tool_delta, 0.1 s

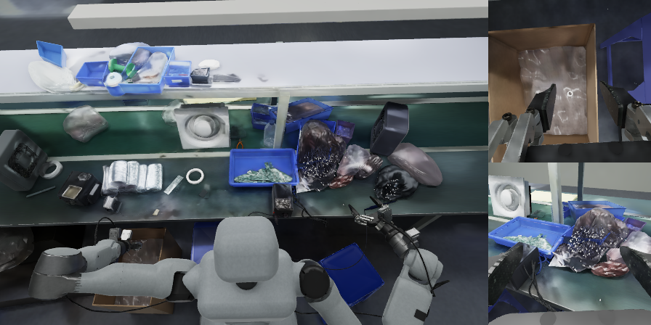R 449 955 467, -36 27 89, 93 0 37, 100. L -575 1317 402, -2 94 34, 100 1 4, 49. Camera 1275, -1 82 57, 100 2 0

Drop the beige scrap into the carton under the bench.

L547518454496500507501
